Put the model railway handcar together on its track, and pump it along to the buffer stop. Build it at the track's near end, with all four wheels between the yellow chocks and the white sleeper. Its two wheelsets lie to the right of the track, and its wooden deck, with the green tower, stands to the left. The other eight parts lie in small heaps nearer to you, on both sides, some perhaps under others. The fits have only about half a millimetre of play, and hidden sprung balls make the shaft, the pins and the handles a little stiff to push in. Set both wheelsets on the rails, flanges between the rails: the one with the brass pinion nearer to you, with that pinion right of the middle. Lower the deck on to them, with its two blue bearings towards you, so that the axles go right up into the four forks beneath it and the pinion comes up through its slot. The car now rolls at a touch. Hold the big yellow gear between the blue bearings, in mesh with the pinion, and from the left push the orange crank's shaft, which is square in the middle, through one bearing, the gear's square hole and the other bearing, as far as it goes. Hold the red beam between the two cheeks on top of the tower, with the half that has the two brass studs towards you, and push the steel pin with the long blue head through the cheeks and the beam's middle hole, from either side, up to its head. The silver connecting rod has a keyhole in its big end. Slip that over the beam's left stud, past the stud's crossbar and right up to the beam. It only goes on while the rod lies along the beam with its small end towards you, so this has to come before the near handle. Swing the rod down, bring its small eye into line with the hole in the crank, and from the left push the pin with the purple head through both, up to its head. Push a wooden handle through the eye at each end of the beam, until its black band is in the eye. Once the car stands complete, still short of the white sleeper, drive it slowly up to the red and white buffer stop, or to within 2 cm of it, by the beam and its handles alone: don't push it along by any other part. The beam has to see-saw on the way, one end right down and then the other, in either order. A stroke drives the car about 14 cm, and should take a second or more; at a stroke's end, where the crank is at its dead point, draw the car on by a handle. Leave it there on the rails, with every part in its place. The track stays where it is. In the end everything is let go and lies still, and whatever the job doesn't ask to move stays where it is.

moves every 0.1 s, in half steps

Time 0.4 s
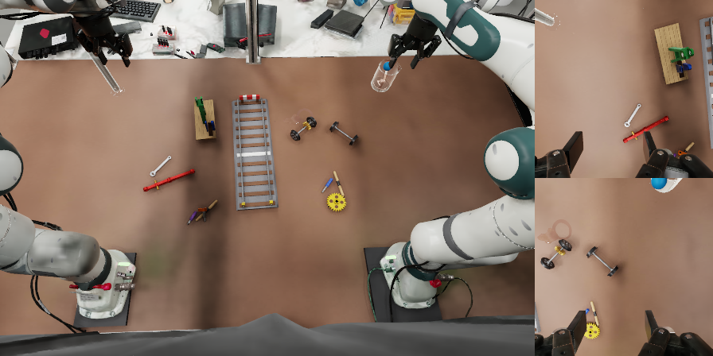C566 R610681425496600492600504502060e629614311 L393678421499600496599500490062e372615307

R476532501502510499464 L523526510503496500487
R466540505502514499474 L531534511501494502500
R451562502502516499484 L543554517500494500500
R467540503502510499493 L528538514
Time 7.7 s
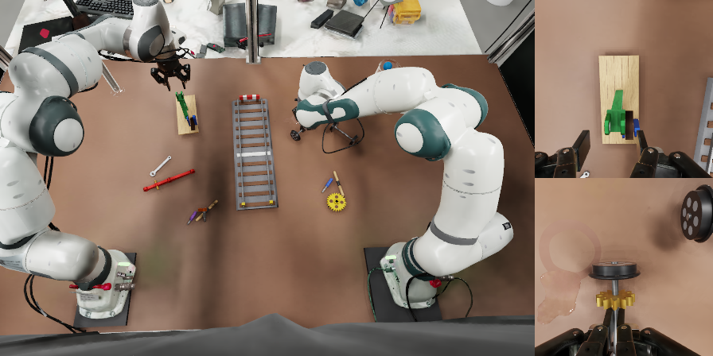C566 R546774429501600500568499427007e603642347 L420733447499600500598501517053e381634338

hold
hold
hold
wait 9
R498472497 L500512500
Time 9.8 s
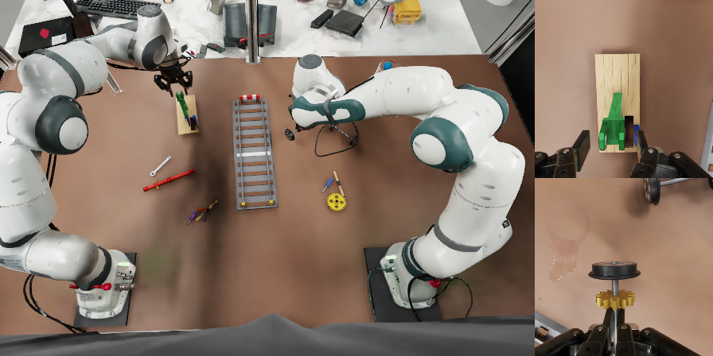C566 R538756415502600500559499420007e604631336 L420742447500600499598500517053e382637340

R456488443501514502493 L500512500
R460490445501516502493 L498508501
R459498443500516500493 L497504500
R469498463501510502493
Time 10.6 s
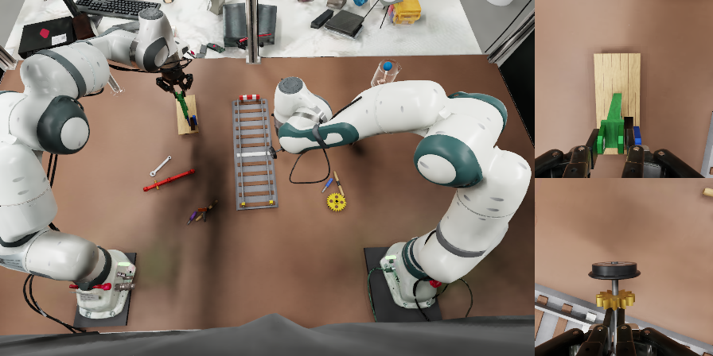C566 R523755393502600501543500410007e600627327 L420744447499600499598501518029e382637341

R473496465501510502493 L497500500501500502469
R468496461498514501493 L500500500502500499472
R454498439498514501493 L500500500500500500472
R467494457501510502493 L500500500500500500472
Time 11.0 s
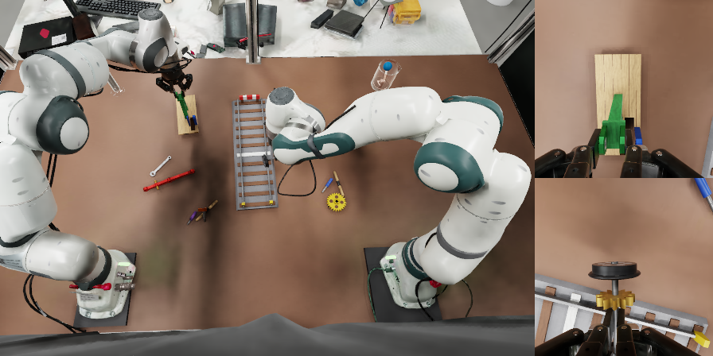C566 R516755383501600500534499406007e598627324 L420744447499600500598501518028e382637341

R473494465501510502493
R470496460501514502493
R454498439500516500493
R465498457500510500493
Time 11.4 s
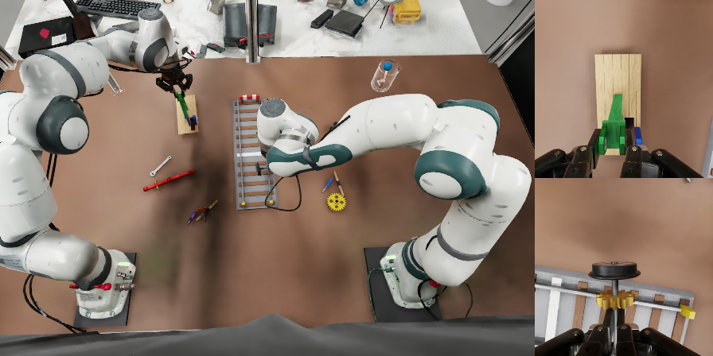C566 R510755373501600500526500403007e596626321 L420744447499600500598501518028e382637341

R472498466500510500493
R468500461501514502493
R452502441501516502493
R465500457501510502493
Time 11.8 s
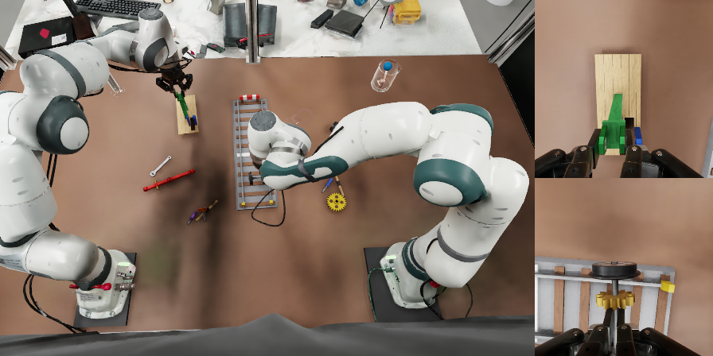C566 R503756363501600500517500401007e594626318 L420744447499600500598501518028e382637341

R475510474500508500493
R476518478500510500493
R466522465501508502493
R472512473501506502493
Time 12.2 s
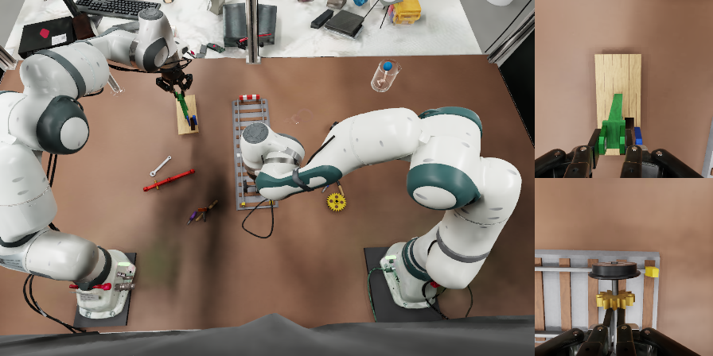C566 R499759356501600500511500401007e590628318 L420744447499600500598501518028e382637341

R487512492
R493516500
R489522498501502502493e478510491
R489516498e479508486
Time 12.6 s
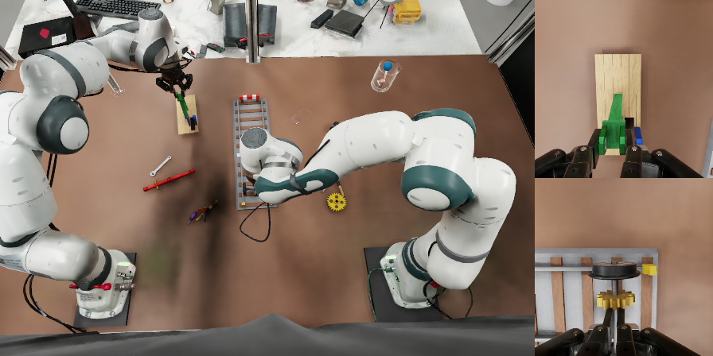C566 R498763355501600500509500400007e588629317 L420744447499600500598501518028e382637341

R489510496
R490510497
R492512503500502500493
R490512500
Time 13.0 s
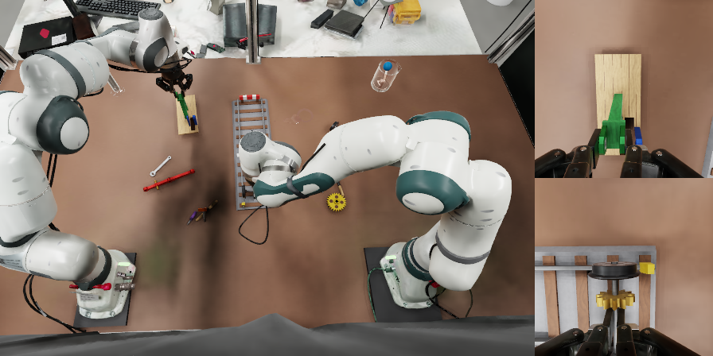C566 R498765354501600500508500400007e586630316 L420744447499600500598501518028e382637341

R490504500
R494500502e492502489
R496498505e494500489
R494496502
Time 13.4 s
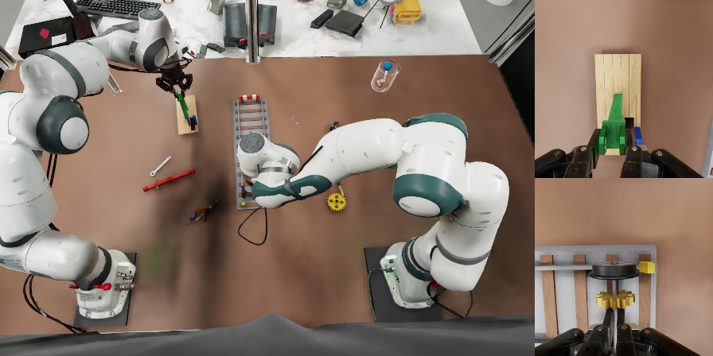C566 R497767354502600500508500400007e585631315 L420744447499600500598501518028e382637341

R494496502
R495496504
R497498500
hold
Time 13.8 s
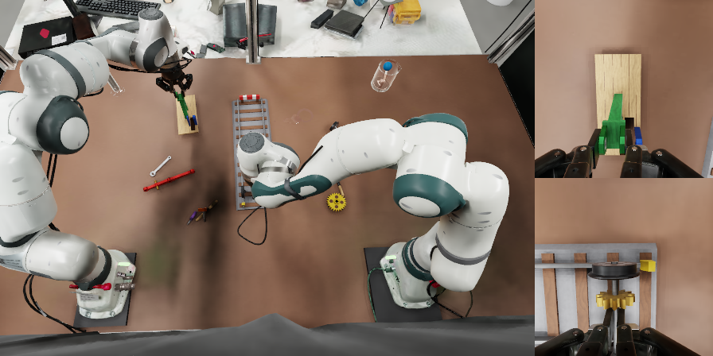C566 R497766354501600500508500400007e585631315 L420744447499600500598501518028e382637341

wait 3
R498506501
R498512501
R498512501
R498512501
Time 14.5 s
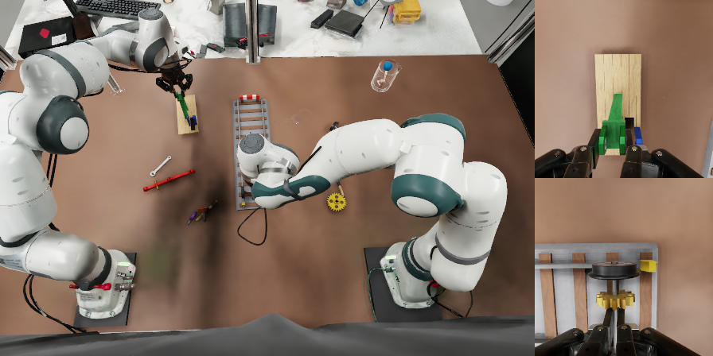C566 R497768354501600500508500400007e584632315 L420744447499600500598501518028e382637341

R498510501500502500493
R498510501e488506487
R497512502e486506485
R497508500
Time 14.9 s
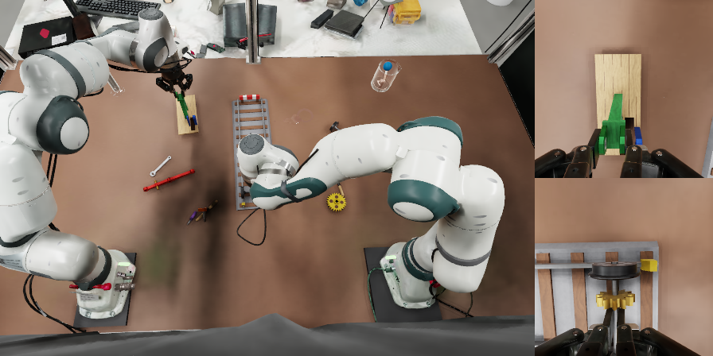C566 R496769354501600500507500400007e582632314 L420744447499600500598501518028e382637341

R500506500
R500502503500500500517
R498502501500500500517
R498502501500500500516
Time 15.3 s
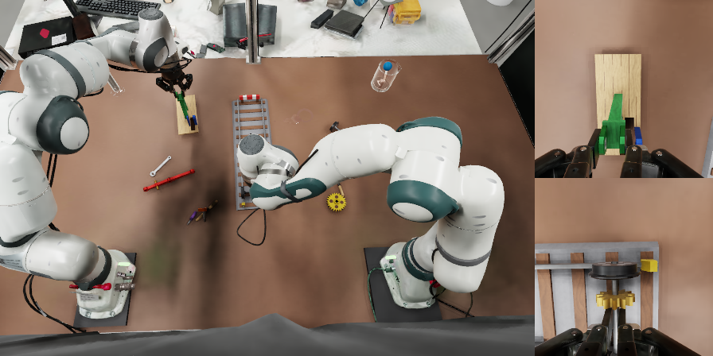C566 R496769354501600500507500400009e582632313 L420744447499600500598501518028e382637341

R500504500500500500514
R500504500500500500505
hold
hold
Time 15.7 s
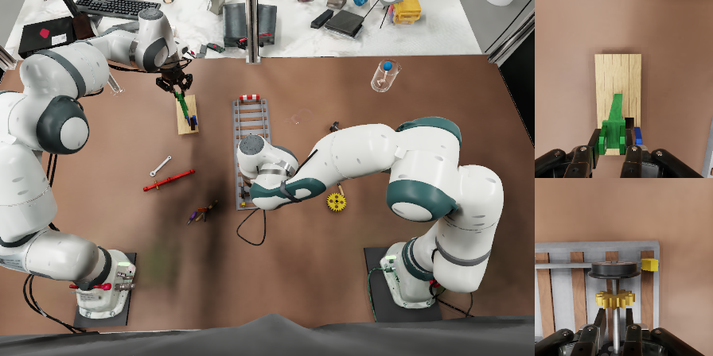C566 R496770354501600500507500400024e583632313 L420744447499600500598501518028e382637341

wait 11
R503462500
R504424502
R517398509500504500500
R529408515499506498500
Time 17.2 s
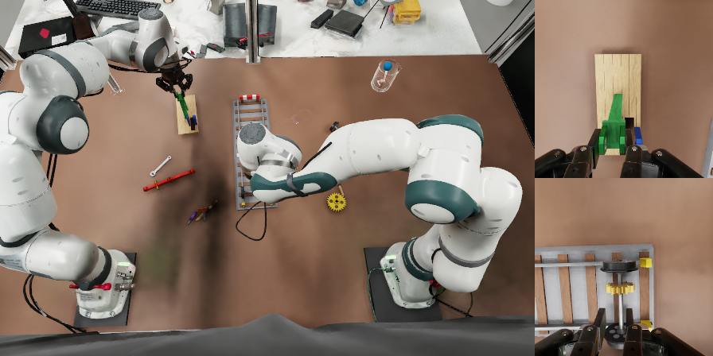C566 R497756355501600500506500400024e588627311 L420744447499600500598501518028e382637341

R548438534500510500505
R561450544500514500505
R567470545498516501500
R560486540498514501500
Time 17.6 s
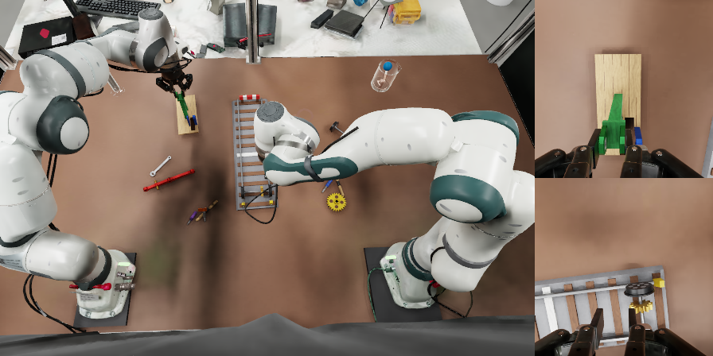C566 R509745364501600500496500400029e598621309 L420744447499600500598501518028e382637341

R551498537498512501500
R553498540500512500500
R556496540500512500500
R559498541500512500500
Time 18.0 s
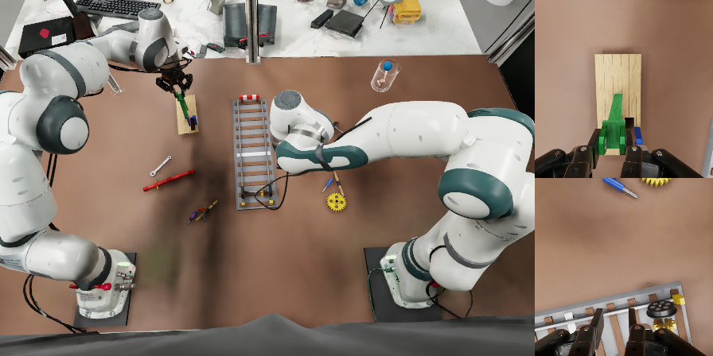C566 R522745374502600500485500401029e603619310 L420744447499600500598501518028e382637341

R535500523500508500500
R534500525500508503500
R540500530500510503500
R561500544501514502500
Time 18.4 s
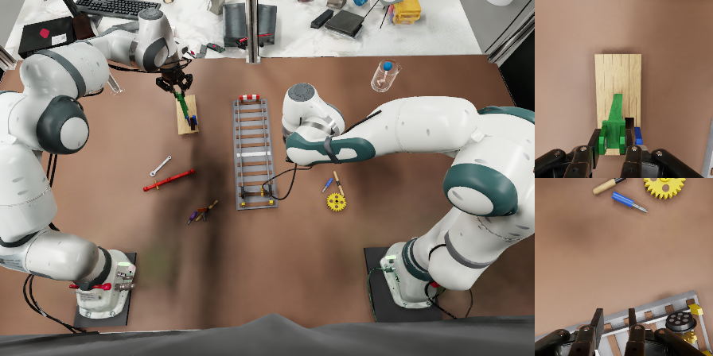C566 R529745379501600500479500402029e606618311 L420744447499600500598501518028e382637341

R537498529500508500500
R530498523500508500500
R540500530500510500500
R561500547500514500500
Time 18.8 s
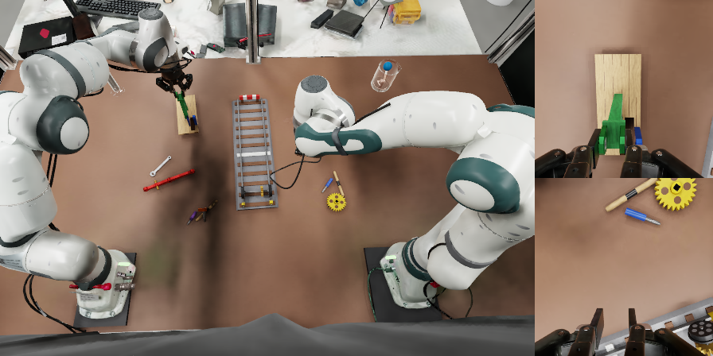C566 R540745387502600500470500405029e609618312 L420744447499600500598501518028e382637341

R539498528500508503500
R530498523500506503500
R540500530500510500500
R561500547500514500500
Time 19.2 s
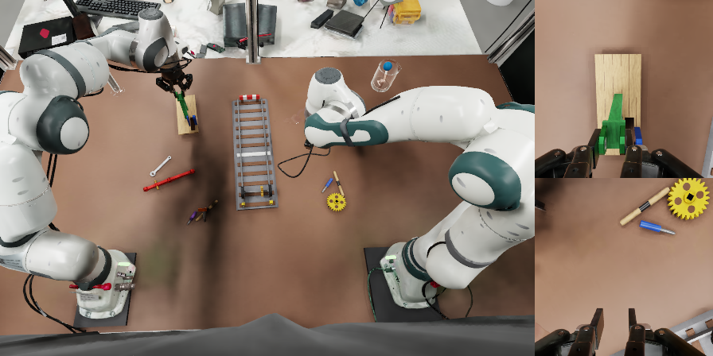C566 R549745394502600500463500407029e611617313 L420744447499600500598501518028e382637341

R539500528500508500500
R531500521498508501500
R539500528500512500500
R561498547500514500500
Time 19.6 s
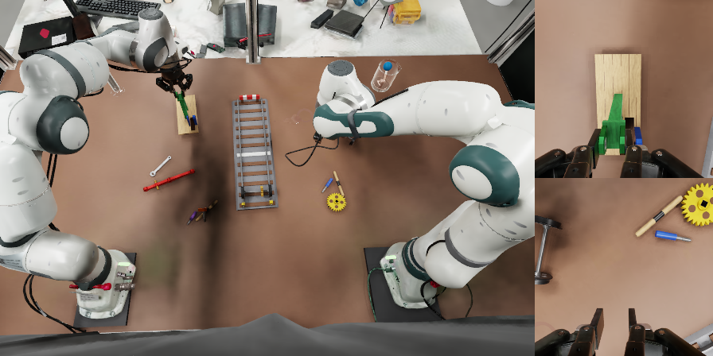C566 R559745401502600500455501411029e613617314 L420744447499600500598501518028e382637341

R536500531500506500500
R529500525498506501500
R537502532498512501500
R562500548501514502500
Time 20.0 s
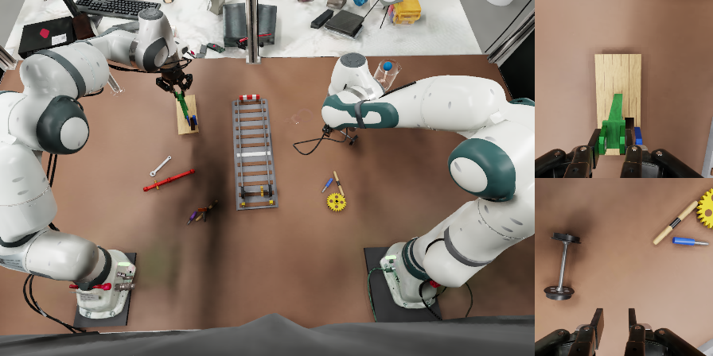C566 R568745408502600499448500414029e614618316 L420744447499600500598501518028e382637341

R536500531501508502500
R525506523500508500500
R536510531500510500500
R557512545500512500500
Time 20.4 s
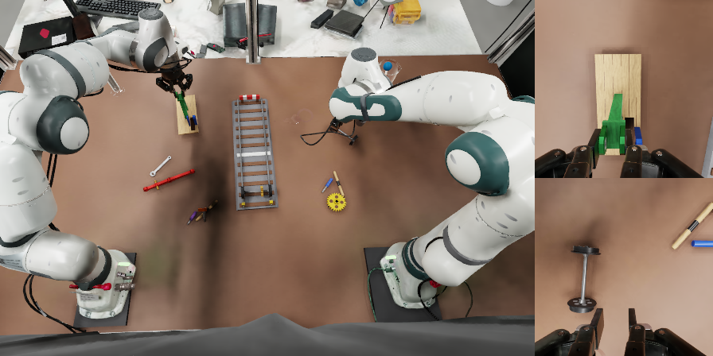C566 R577746414502600500442501419029e614619319 L420744447499600500598501518028e382637341

R550524542500510503500
R535538533498510501500e473518528
R531546531500508500500e470522530
R522540526503506500500
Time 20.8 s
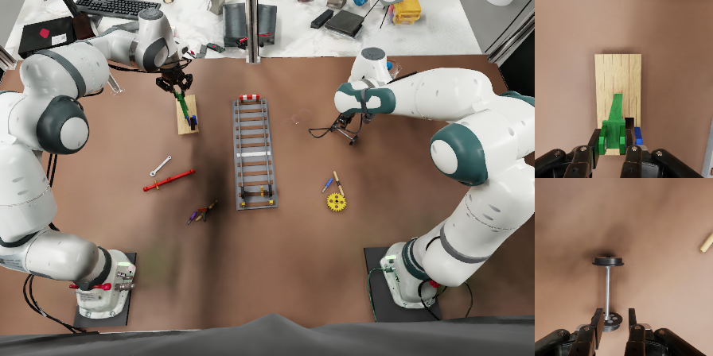C566 R586753421502600499436501423029e611622324 L420744447499600500598501518028e382637341

R512530516
R510526510500502503500
R507524510
R506520511500502500500
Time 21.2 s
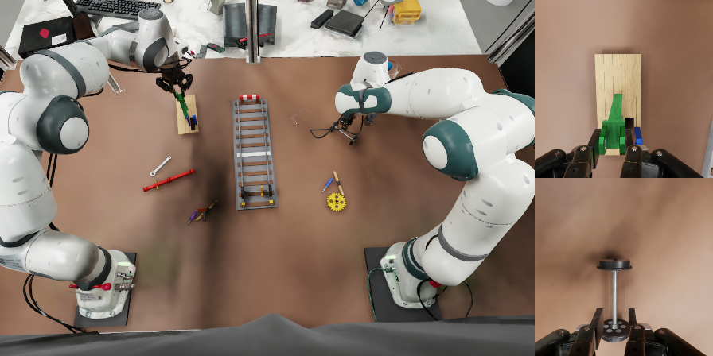C566 R588759422502600499435500424029e609624328 L420744447499600500598501518028e382637341

R503514508
R502514506
R503512508
R504514509501502502500
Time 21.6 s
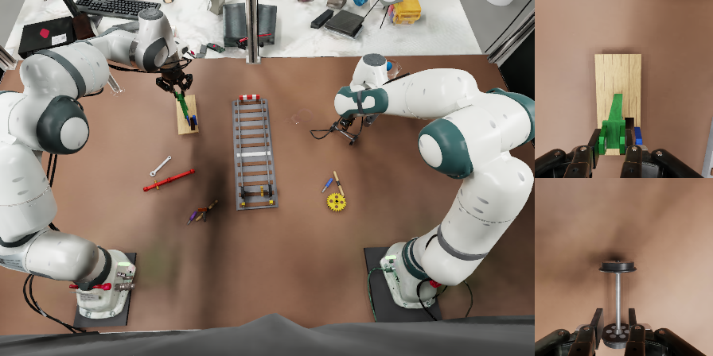C566 R589761423502600499434501425029e608625329 L420744447499600500598501518028e382637341

R503514508
R499508506
R498502504
R498498504
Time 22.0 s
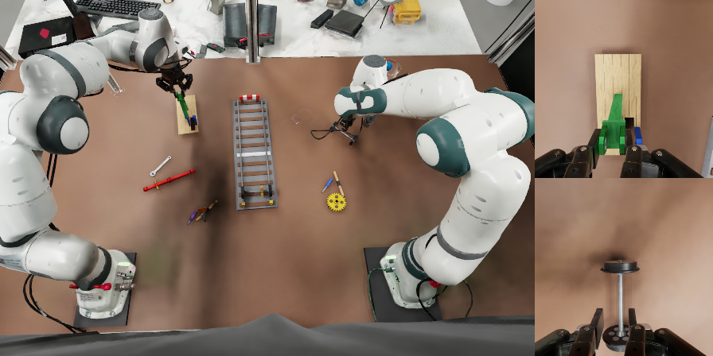C566 R590763424502600500434501425029e607626330 L420744447499600500598501518028e382637341

hold
hold
hold
R499518498
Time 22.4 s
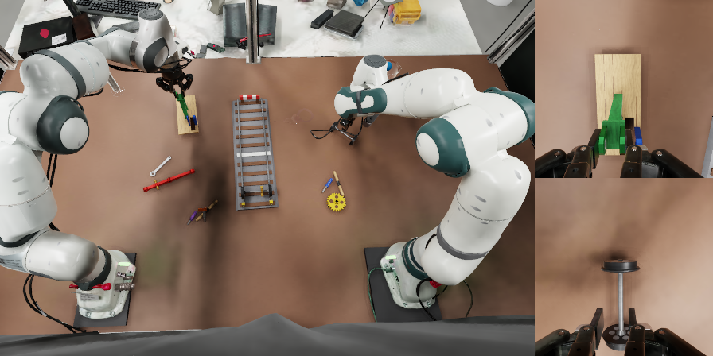C566 R590763424501600499434501425029e607626331 L420744447499600500598501518028e382637341

R499534496
R499532496
R499524498
R499516498
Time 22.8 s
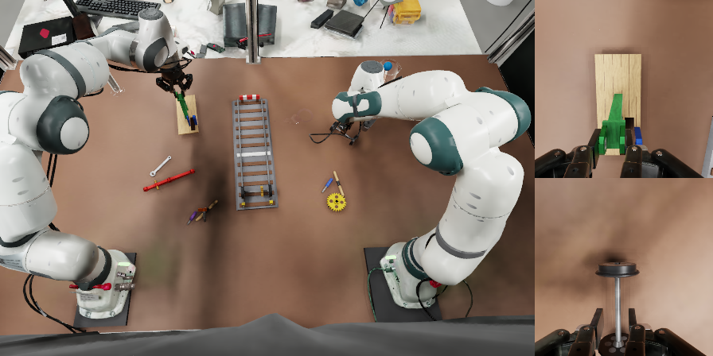C566 R589768423502600499434501425029e605628333 L420744447499600500598501518028e382637341

R499522498
R499518498
R499512498
R500510500
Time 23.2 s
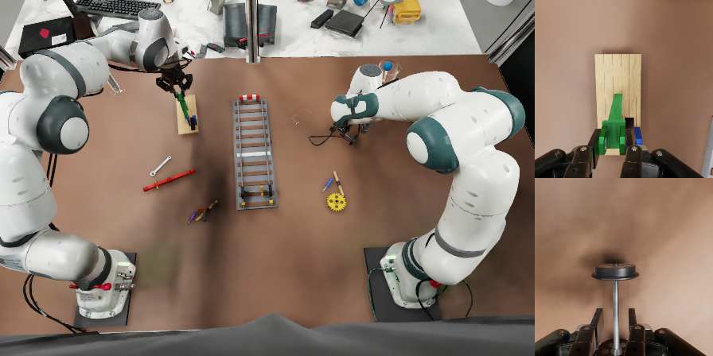C566 R589772423502600499434501425029e604630334 L420744447499600500598501518028e382637341

R502516499
R500516500
R498510501
R498504501
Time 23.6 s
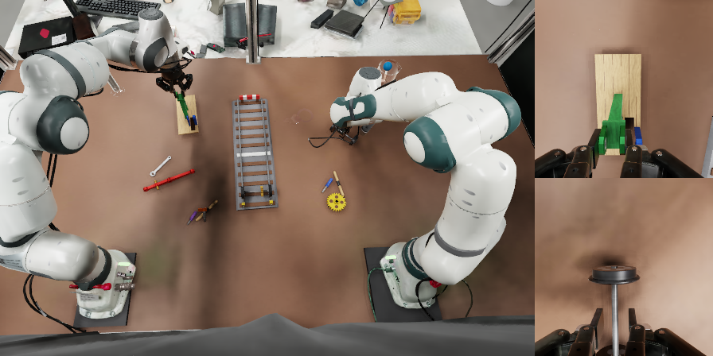C566 R589774423502600499434501425029e604631335 L420744447499600500598501518028e382637341

R498502501500502500470
R500502500500502500470
R498502501500500500474
R498502501500500500483
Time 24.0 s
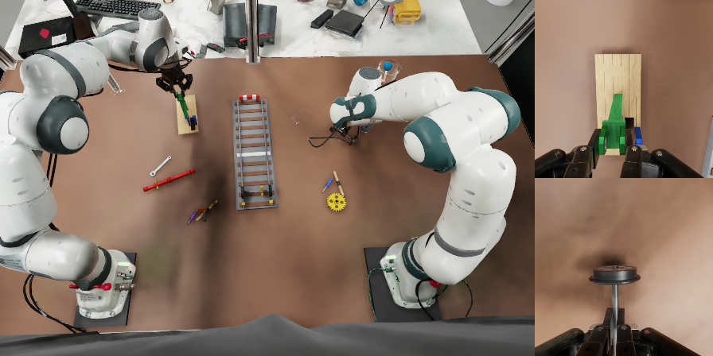C566 R589774423502600499433501425007e604631335 L420744447499600500598501518028e382637341

R500502500500500500493
R500502500500500500493
R500502500500500500493
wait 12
R490468497
R482436493500496500493
R459430483500490500493
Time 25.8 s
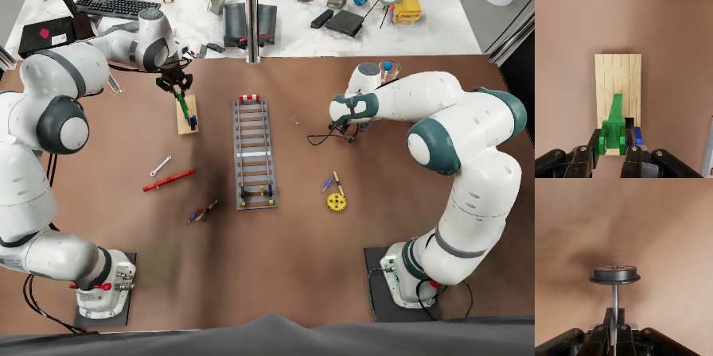C566 R587770423501600500434501424007e605629333 L420744447499600500598501518028e382637341

R448450474500486500493
R459484479499490498493
R455492481500490500493
R449490483500486500493
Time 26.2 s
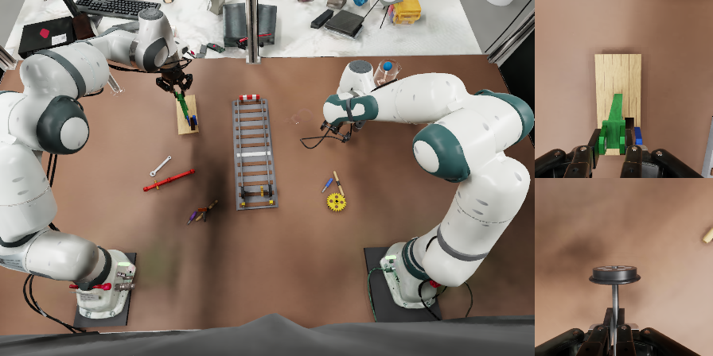C566 R576763418501600499442500418007e604626328 L420744447499600500598501518028e382637341

R432490474500484500493
R454492479502490499493
R461492485502490499493
R455492484500486500493
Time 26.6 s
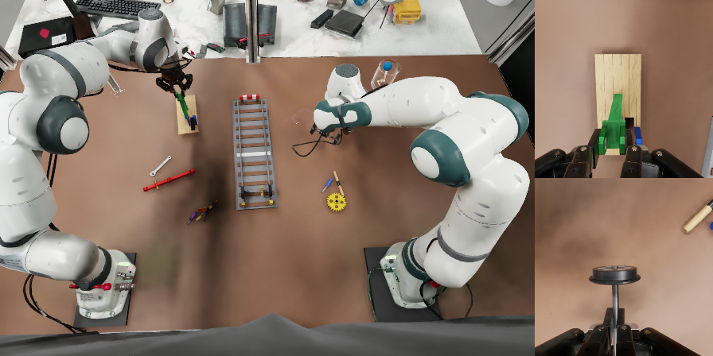C566 R565763414501600500450500413007e602626326 L420744447499600500598501518028e382637341

R429492473500484500493
R454494482499490498493
R463496488500490497493
R454494485500486500493
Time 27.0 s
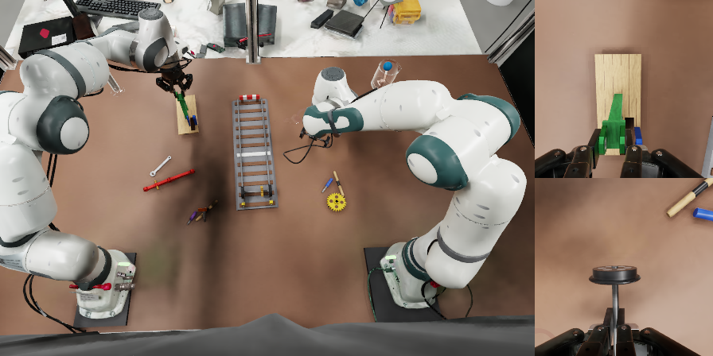C566 R554762410501600500459500409007e599627325 L420744447499600500598501518028e382637341

R428490474500484500493
R453494481500490500493
R462494489500490497493
R454494485500486500493
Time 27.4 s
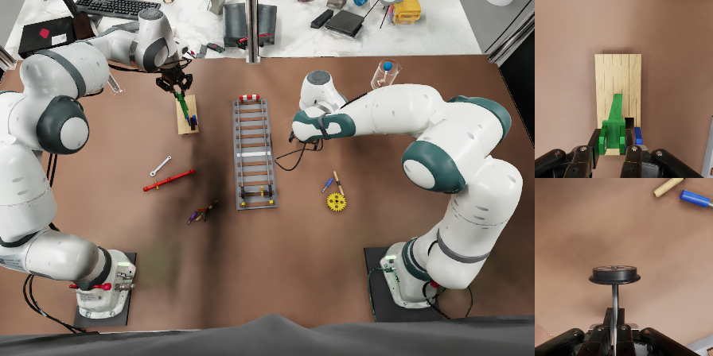C566 R545762407501600500466500406007e597627324 L420744447499600500598501518028e382637341

R428492474500484500493
R454496482500490500493
R463496488500490497493
R454492485502486499493
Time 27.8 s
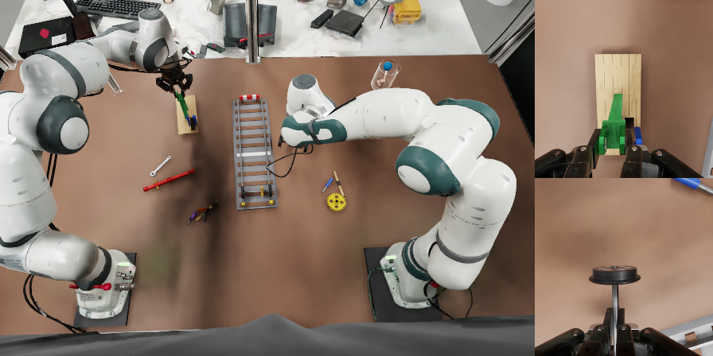C566 R532761402501600500477500403007e593629324 L420744447499600500598501518028e382637341

R428490474500484500493
R452494483500490500493
R463496491499490498493
R452494486502486499493
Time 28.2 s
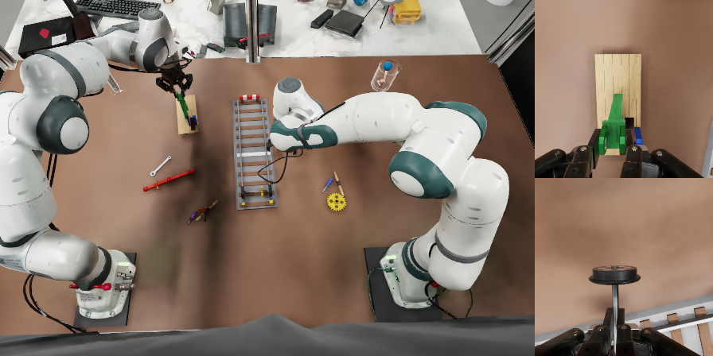C566 R523761399501600500484500401007e590631323 L420744447499600500598501518028e382637341

R428492474502484499493
R452494483502490499493
R462494489499490498493
R453492488499486498493
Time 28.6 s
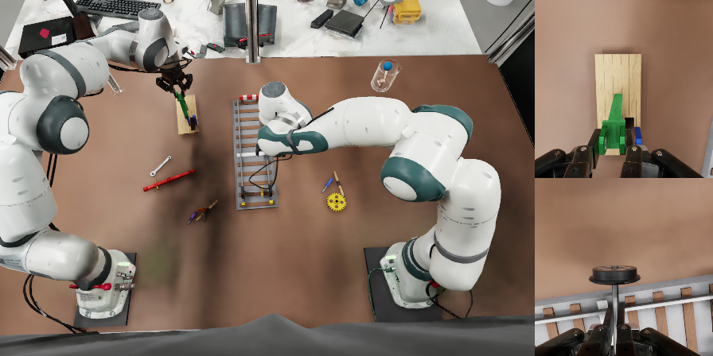C566 R510760394501600500495500400007e585634323 L420744447499600500598501518028e382637341

R431492475500484500493
R455496484502490499493
R472498493502494499493
R474498495502492499493
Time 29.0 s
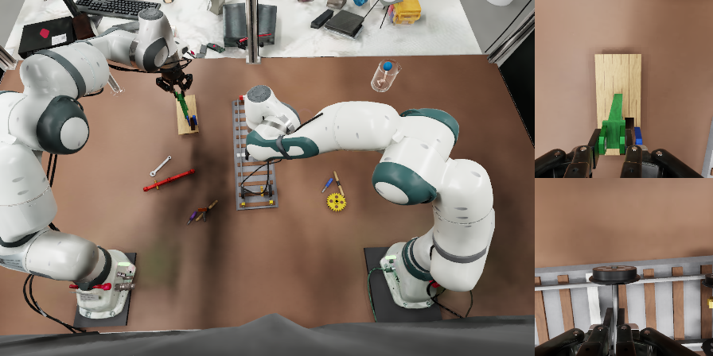C566 R500760390501600500503500400007e581637323 L420744447499600500598501518028e382637341

R460500487500490500493
R476502491500494497493
R491506502
R495508504502498499493
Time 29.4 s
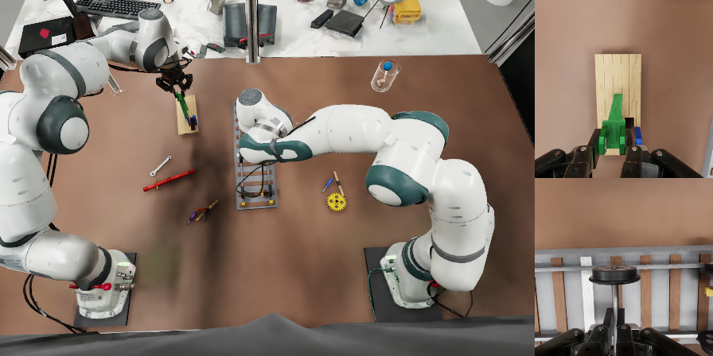C566 R495762388502600500507500400007e579640323 L420744447499600500598501518028e382637341

R493514500
R494506499
R498502501
R500502503
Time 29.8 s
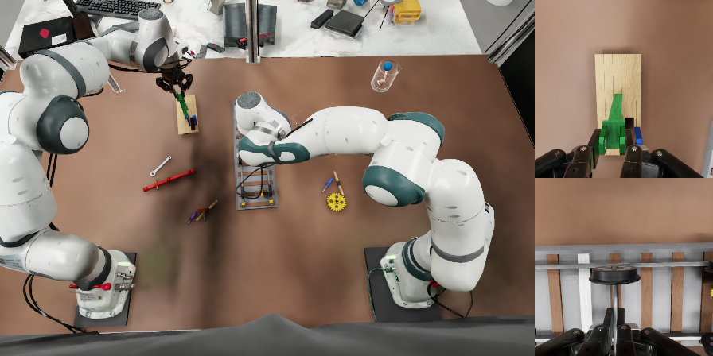C566 R494764388501600500507500400007e578642324 L420744447499600500598501518028e382637341

R501510502
R500512503
R500508503
hold
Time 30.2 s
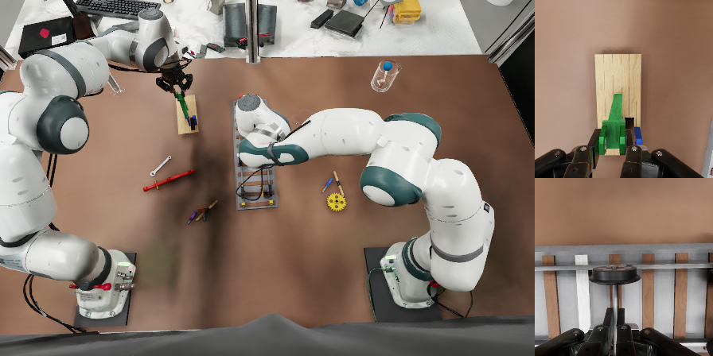C566 R494767388502600500507500400007e577643324 L420744447499600500598501518028e382637341

R500494500
R500494500
R501494502
R501494502
R501494502
R500494500
hold
